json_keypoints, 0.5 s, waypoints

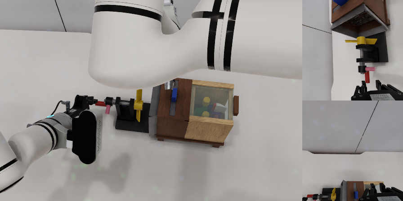R 436 -2 298, 49 -27 -83, -8 -96 26, 16. L 425 206 80, 65 -23 -72, -73 5 -68, 28. Camera 94 51 776, 46 2 -89, 4 -100 0
{"right": {"points": [376.7, 30.0, 397.7, 436.9, 15.4, 293.4, 434.1, -19.1, 302.8]}, "left": {"points": [347.0, 233.9, 166.2, 407.6, 207.0, 63.3, 442.6, 204.6, 95.7]}}

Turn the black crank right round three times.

{"right": {"points": [374.1, 20.5, 400.3, 433.6, 3.6, 295.9, 431.3, -30.9, 306.4]}, "left": {"points": [348.9, 231.1, 162.3, 409.8, 204.7, 59.6, 444.8, 201.8, 92.2]}}
